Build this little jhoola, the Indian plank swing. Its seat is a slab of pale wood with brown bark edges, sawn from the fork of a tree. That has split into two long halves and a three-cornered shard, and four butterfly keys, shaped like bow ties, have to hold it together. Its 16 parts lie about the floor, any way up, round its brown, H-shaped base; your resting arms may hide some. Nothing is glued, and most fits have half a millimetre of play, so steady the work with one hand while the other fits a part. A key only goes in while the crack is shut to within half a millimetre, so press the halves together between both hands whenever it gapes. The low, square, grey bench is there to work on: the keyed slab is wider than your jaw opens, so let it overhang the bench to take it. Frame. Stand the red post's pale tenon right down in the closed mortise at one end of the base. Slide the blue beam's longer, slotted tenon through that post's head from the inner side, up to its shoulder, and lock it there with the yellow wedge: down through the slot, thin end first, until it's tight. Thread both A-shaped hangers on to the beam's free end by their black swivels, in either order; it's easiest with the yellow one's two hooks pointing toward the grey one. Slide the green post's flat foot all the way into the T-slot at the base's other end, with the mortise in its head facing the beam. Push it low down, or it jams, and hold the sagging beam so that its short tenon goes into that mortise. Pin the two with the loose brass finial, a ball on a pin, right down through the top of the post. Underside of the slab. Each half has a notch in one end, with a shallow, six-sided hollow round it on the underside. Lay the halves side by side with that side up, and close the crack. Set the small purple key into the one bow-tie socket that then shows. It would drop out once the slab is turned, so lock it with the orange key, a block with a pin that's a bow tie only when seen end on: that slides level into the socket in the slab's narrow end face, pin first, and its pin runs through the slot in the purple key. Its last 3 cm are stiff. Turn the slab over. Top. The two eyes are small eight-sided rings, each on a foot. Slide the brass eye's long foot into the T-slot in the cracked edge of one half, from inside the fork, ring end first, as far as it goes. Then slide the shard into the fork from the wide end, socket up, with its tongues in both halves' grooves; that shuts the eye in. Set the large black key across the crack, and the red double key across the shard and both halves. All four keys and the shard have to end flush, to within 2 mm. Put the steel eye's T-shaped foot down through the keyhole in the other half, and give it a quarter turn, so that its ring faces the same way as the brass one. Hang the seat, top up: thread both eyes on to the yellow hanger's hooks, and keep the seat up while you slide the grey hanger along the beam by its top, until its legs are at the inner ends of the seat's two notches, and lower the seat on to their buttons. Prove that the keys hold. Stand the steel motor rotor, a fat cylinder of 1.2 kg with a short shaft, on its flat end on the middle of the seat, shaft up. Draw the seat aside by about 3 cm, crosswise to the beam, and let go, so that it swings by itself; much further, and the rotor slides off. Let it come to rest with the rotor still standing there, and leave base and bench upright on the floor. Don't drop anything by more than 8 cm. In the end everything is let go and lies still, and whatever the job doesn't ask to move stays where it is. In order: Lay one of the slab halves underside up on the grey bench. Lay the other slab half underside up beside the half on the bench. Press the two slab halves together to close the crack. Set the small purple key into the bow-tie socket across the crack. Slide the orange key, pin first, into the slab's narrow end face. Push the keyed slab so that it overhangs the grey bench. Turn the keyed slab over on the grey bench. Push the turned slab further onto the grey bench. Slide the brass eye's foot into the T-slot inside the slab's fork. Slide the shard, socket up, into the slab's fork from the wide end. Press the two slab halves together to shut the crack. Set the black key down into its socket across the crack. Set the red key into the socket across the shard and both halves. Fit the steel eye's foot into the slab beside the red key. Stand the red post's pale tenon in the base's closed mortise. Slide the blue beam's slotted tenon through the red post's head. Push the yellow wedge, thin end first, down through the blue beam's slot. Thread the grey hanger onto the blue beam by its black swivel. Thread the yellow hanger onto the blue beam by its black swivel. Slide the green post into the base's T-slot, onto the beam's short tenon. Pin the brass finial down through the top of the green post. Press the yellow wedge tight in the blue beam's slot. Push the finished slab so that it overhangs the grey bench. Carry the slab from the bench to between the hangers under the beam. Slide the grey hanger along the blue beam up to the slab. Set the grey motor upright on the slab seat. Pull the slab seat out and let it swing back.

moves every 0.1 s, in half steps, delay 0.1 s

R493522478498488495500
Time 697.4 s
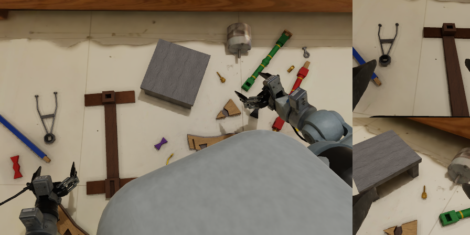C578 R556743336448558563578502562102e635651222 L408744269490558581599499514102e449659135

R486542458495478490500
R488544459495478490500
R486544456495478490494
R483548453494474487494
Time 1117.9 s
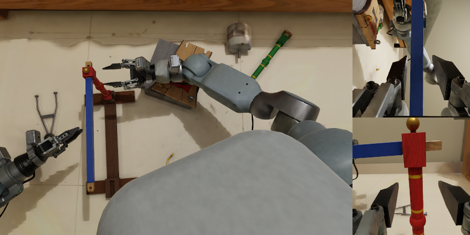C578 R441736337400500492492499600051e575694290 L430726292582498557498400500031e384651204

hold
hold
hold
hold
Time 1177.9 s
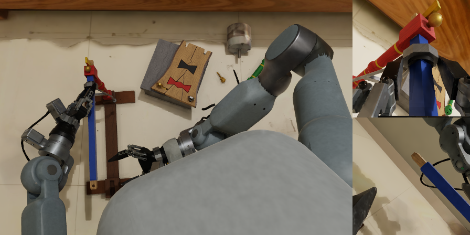C578 R452730259406502466476426563101e574664325 L436726326528534590571430505040e432688170

hold
hold
hold
L500500500500500500514
L500500500500500500512
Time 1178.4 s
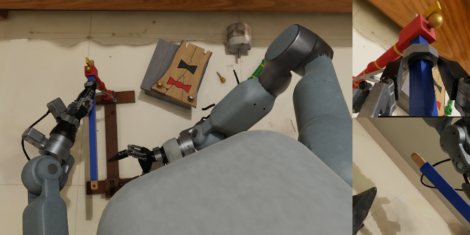C578 R452730259406502466476426563101e574664325 L436726327528534590571430505040e433689171

L500500500500500500510
hold
hold
hold
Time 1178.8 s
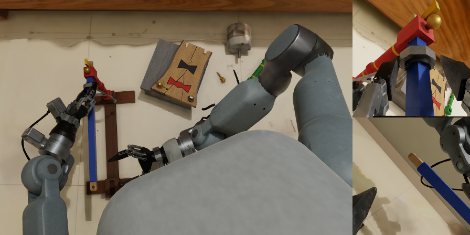C578 R452730259406502466476426563101e574664325 L436726327528534590571430505050e433688170

hold
L496494483
L492490471
L488490468
L494494481
L496494483
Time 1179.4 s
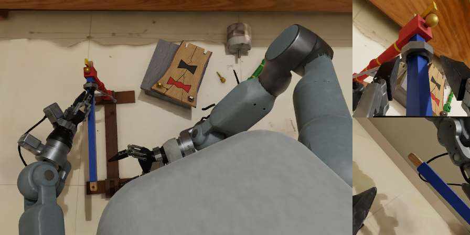C578 R452730259406502466476426563101e574664325 L435725322527534590571430505050e433686167

L496494483
L494494483
L495494485
L495494485
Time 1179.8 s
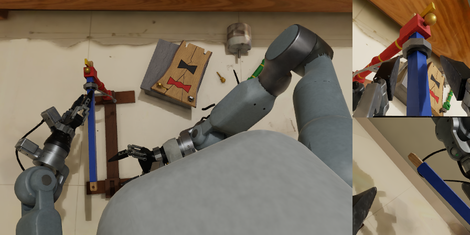C578 R452730259406502466476426563101e574664325 L434724319527534590571430505050e432684164

L495496485e484482486
L494496487e481482487
L499500491
L501500496
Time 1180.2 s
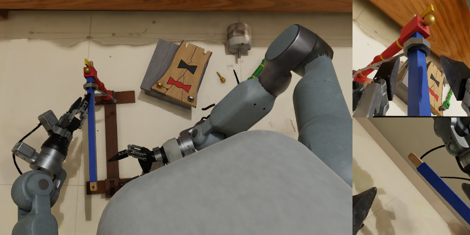C578 R452730259406502466476426563101e574664325 L433722317527534590571430505050e430682162

hold
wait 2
L494486493
L488470485
L485462482500500500506
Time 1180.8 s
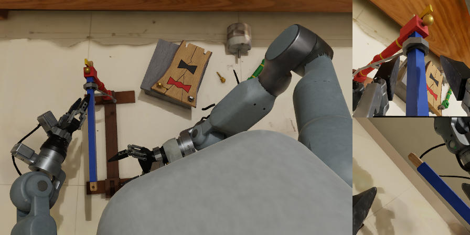C578 R452730259406502466476426563101e574664325 L432721316528534590571429505050e430680160

L485462482500500500506e471466481
L491478490500500500505e473472488
L499494497
L503502499
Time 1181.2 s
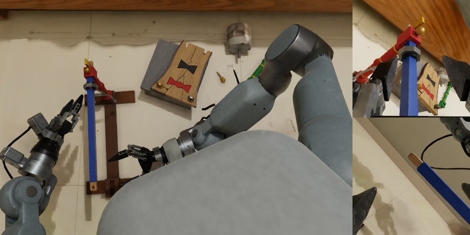C578 R452730259406502466476426563101e574664325 L430715313527534590571429505055e426675157

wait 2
L496508494499500504500e495494496
L475528476495500509500e486476486
L451554448489500517500e472454472
L423578420483500528500e458428463
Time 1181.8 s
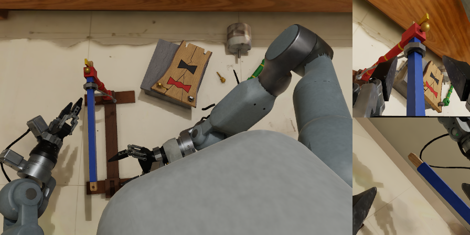C578 R452730259406502466476426563101e574664325 L427718310526537589574433506056e423672155

L408590397480504535500e446406463
L401590382478510541500e434388471
L402586374476520547500e426374485
L413576374476532547500e418366508
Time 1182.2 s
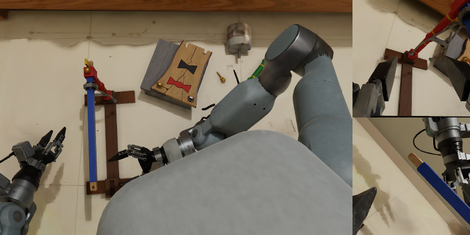C578 R452730259406502466476426563101e574664325 L409734290518553583589456508056e412652150

L430564378477544545500e412368536
L456558390478556541500e413376562
L485554403479566533500e413394589
L516554412481574523500e419418613
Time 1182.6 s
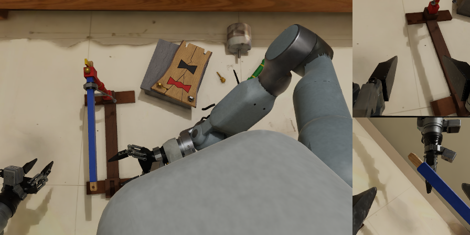C578 R452730259406502466476426563101e574664325 L398745268526570567597485479056e395628159

L545558419485580512500e428446629
L572560420487580501500e440476638
L593560417486578493500e456504635
L599552413487574489500e470522627
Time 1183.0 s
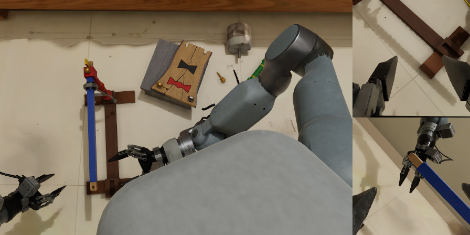C578 R452730259406502466476426563101e574664325 L410756253552577538570487430056e381618184

L599548417489566483500e483538615
L595538422491558479500e492548595
L579530431492546480500e500548575
L560520448495532485500e504538553
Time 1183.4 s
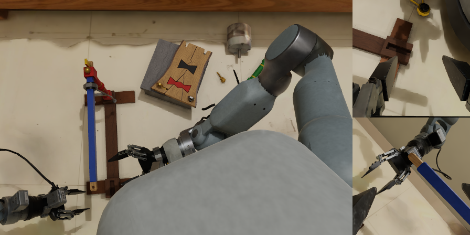C578 R452730259406502466476426563101e574664325 L430763238571570505530476408056e377624205

L532514467496518492500e502522529
L511506487499508497500e502510511
hold
hold
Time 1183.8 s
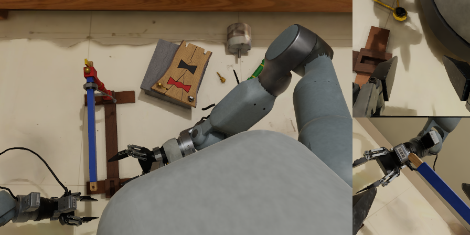C578 R452730259406502466476426563101e574664325 L437766232575566495517473405056e378629212

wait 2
L522516510510504497505
L546532519517506496505
L554532516515508493500
L553532513515508493506
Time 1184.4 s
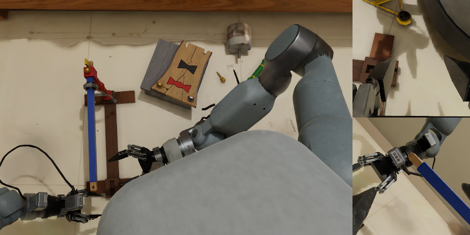C578 R452730259406502466476426563101e574664325 L442769235576565498514480403060e379633215

L552538520517508494505e513552511
L552534515515506495500e514550503
L551534519515504495500
L555536518515506493500
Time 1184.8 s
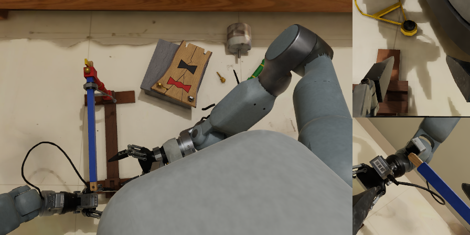C578 R452730259406502466476426563101e574664325 L452776239578562501508492401064e381642219

L549532516513506494500
L546534509510504497506
L542534507507502498506e519542501
L542528503505502498500e518540498
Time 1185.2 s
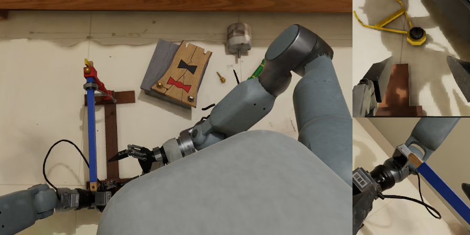C578 R452730259406502466476426563101e574664325 L463783242581559504504500400067e385651223

L524518505
L518516503
L516516502
L520514499
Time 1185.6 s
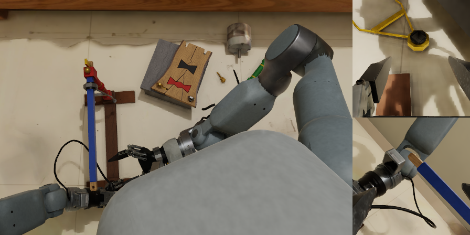C578 R452730259406502466476426563101e574664325 L468787243581558504504502400069e387656223

L515512499e508518490
L513510500e507516488
L513510500
L511510500
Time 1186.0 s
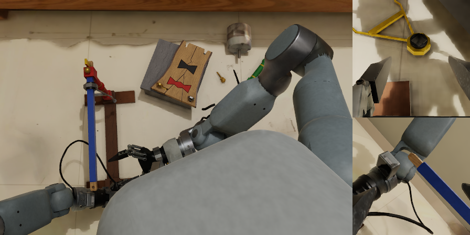C578 R452730259406502466476426563101e574664325 L471789243581558504504502400069e389659222

L513510500
L508506501
L503504499
hold
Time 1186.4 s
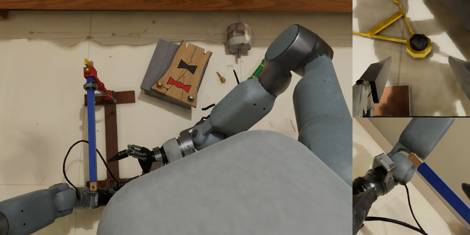C578 R452730259406502466476426563101e574664325 L473790243581558504504502400069e390661223

hold
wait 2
L519514501501502498490
L532524501501502498490
L530520499500502500492
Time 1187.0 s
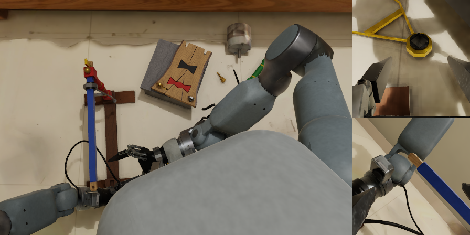C578 R452730259406502466476426563101e574664325 L476792243581558504503502400065e391662224

L520518499499500502492
L519516501500500500494
L522514499
L513510500
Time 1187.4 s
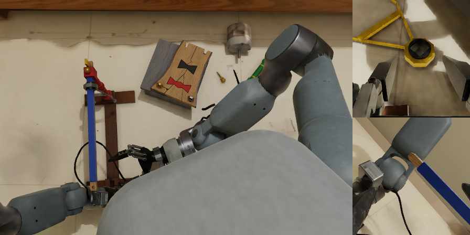C578 R452730259406502466476426563101e574664325 L481796243581558504502503400056e394666225

L509508499e505510487
L508508501e506512485
L511508500
L508510501
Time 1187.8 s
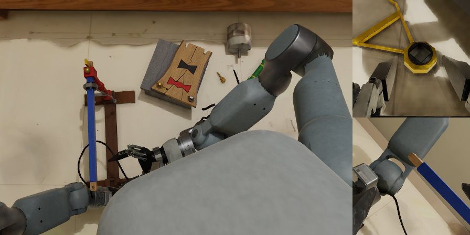C578 R452730259406502466476426563101e574664325 L483797243582558504503503400055e395669224

L513510500
L506506500
L501502498500500500494
L498500499500500500494
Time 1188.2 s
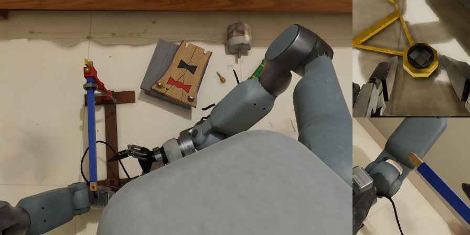C578 R452730259406502466476426563101e574664325 L485799243582558504503503400055e397670225

hold
hold
hold
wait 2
L500500500500500500460
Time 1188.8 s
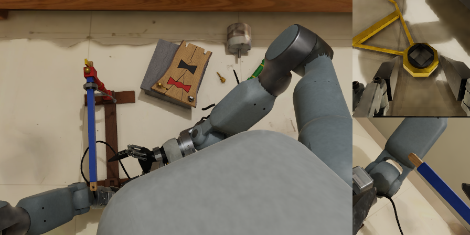C578 R452730259406502466476426563101e574664325 L485799243582558504503503400050e397670225

L500500500500500500460
L500502500500500500461
L500500500500500500461
L500500500499500502461
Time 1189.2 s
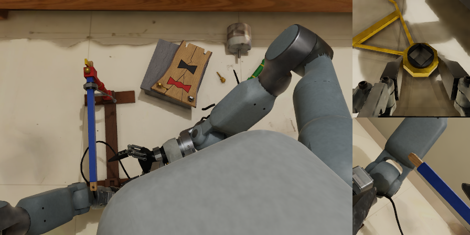C578 R452730259406502466476426563101e574664325 L485799243582558504503503400040e397670225

hold
hold
hold
hold
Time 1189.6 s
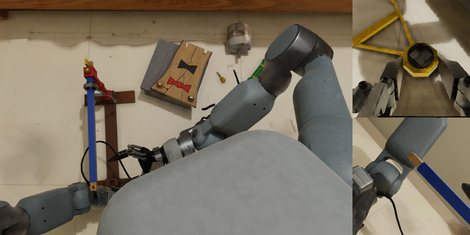C578 R452730259406502466476426563101e574664325 L485799243581558503502502400040e396669224

L485478494
L471456487
L447444482494496500490
L439440480489496500490
L434452482489494502490
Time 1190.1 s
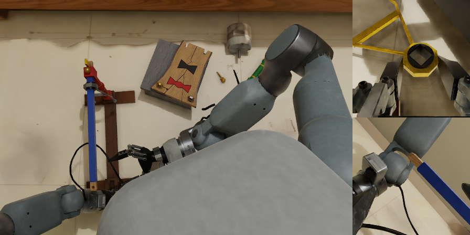C578 R452730259406502466476426563101e574664325 L476791240581559502504499400040e390662221

L440462484488494504490
L442468483488494504490
L464478493493496502490
L464478493492496504490
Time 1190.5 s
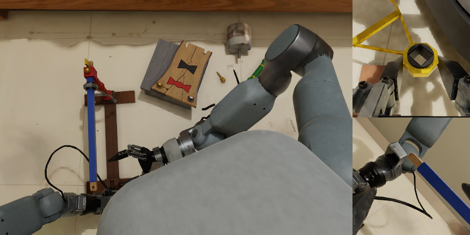C578 R452730259406502466476426563101e574664325 L464784236579562500508490401040e384652215

L454470487486494503490e485466465
L436466483485492505490e484458458
L463478495492494504490
L463468495485494505490
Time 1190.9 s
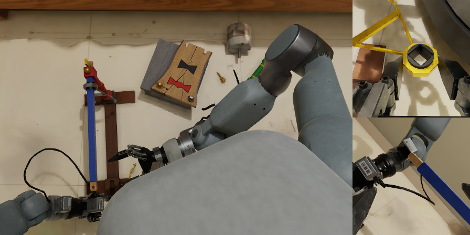C578 R452730259406502466476426563101e574664325 L453780233576564498512482402040e381645209

L448450485474490507490
L435444486470484512490
L447444489468484512490
L460444492469486510490
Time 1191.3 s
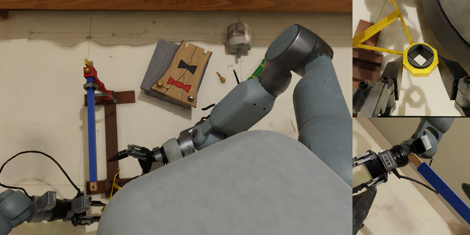C578 R452730259406502466476426563101e574664325 L442771229572569490522464410040e379636203

L462446494471486510490
L464446493471486510490
L464448493471486510490
L469448497471486510490
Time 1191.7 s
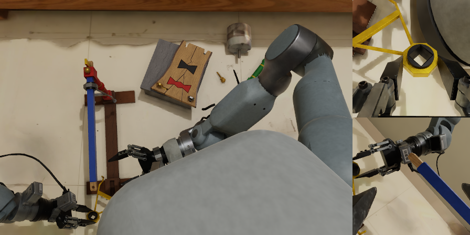C578 R452730259406502466476426563101e574664325 L434760225568571481535446424040e378628197

L472448500469486510490
L482448504471486510490
L487450506471486510490
L497450507471488510490
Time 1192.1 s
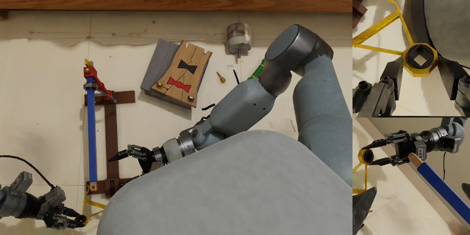C578 R452730259406502466476426563101e574664325 L428750224565570470547433443040e378624194

L500452511471488510490
L510452512471488510490
L516452514469486510490
L525452518469486510490
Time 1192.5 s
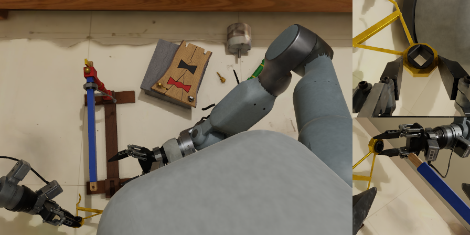C578 R452730259406502466476426563101e574664325 L428741224562567460558426466040e378621197

L526454521471488510490
L522456517467490513490e507384688
L518456515464490516490e532388702
L511472517471494515490
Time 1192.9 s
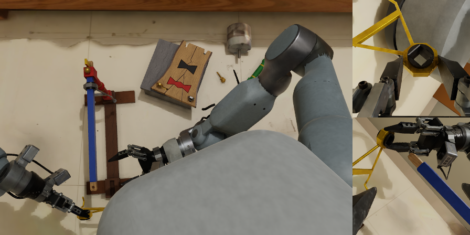C578 R452730259406502466476426563101e574664325 L436732231564561453565424489040e378609220

L514486520481498510490
L518494522487496506490e534482585
L510496512492500504490e531484567
L503500510
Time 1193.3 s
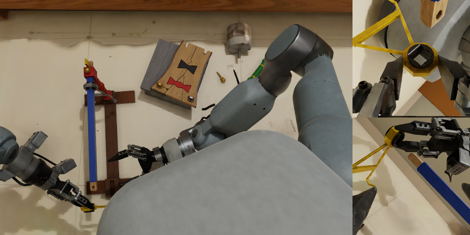C578 R452730259406502466476426563101e574664325 L440728235562559448569428501040e385600243

L508500514497498501490
L511502517e528492551
L510502514497500501490e536490563
L502500507
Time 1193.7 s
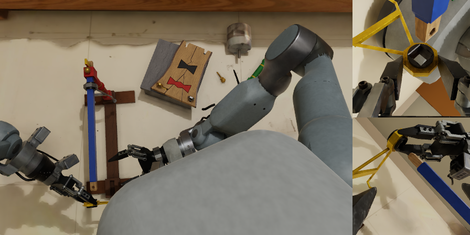C578 R452730259406502466476426563101e574664325 L441728238562558447570428503040e389599251

L505500508496500500490
L508500512e534496547
L507502509e540492553
hold
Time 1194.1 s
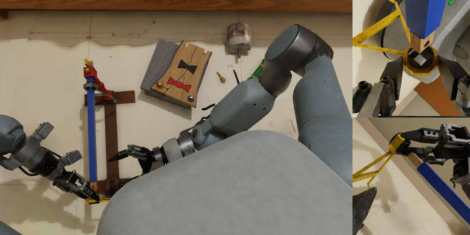C578 R452730259406502466476426563101e574664325 L443728241562557446570428504040e394598258

L498500495
hold
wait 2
L502500507
L501498513502498501490
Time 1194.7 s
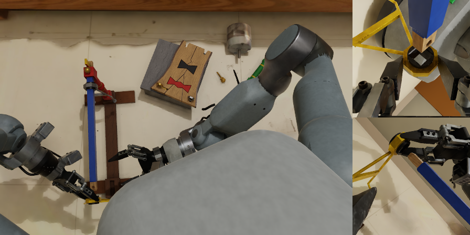C578 R452730259406502466476426563101e574664325 L442728240562557446570429504040e397597262

L500500513e526490529
L500500513e532492535
L495500509
L497500509
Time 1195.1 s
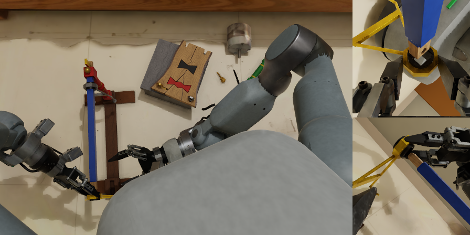C578 R452730259406502466476426563101e574664325 L443728243562558447570429504040e401596266

L498500512
L500500513e520498520
L498500512e521498523
L495502509
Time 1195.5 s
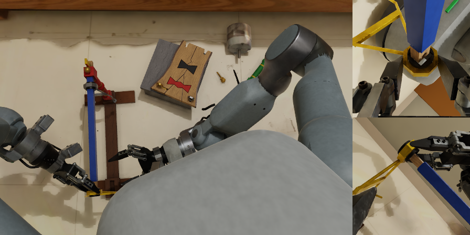C578 R452730259406502466476426563101e574664325 L443728246562558447570429504040e403596268

L496502511
L498500512
L499500515
L499500515
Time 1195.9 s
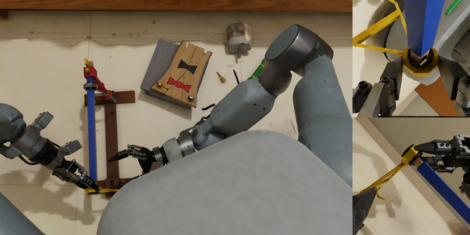C578 R452730259406502466476426563101e574664325 L442728248562558447570429504040e404596270

L500502513
L500502511
L499500508e511500511
L499500508e511500511
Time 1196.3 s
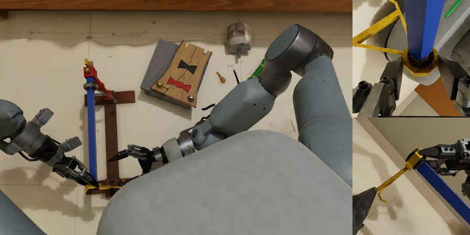C578 R452730259406502466476426563101e574664325 L442728250562558447570429504040e405597271

L498502506
L498502506
L500502506
L500502506
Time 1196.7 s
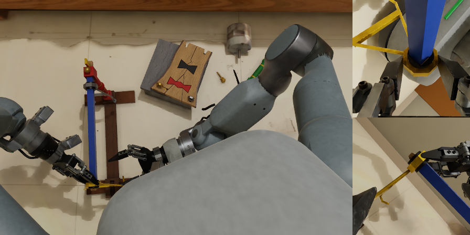C578 R452730259406502466476426563101e574664325 L442728251562558447570429504040e406597272

L499502508
L500500511
L500500513
L499500515
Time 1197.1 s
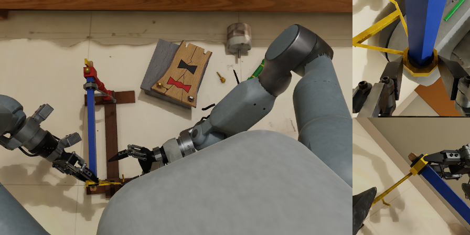C578 R452730259406502466476426563101e574664325 L442728253562558447570429504040e407597273

L498502516
L500502511
L500502504
hold
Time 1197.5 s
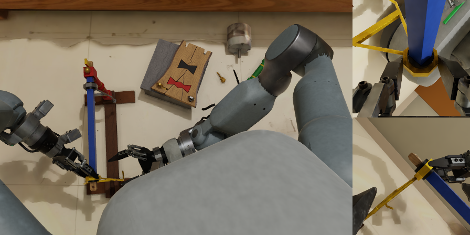C578 R452730259406502466476426563101e574664325 L442728256562558447570429504040e407598273

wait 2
L500500506
L500500513
L499500515
L497500514
